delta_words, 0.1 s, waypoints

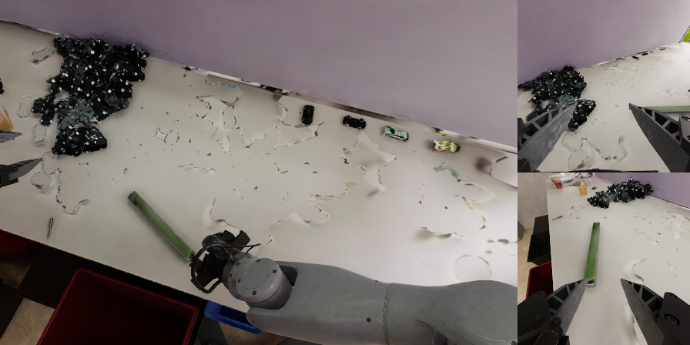R -123 788 199, -55 67 50, 69 4 72, 50. L -478 651 364, 58 55 60, 72 1 -70, 83. Camera 848, 0 90 43, 100 0 0

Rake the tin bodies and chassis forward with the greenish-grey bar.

R left 41 down 4 tipaway 2 close 1
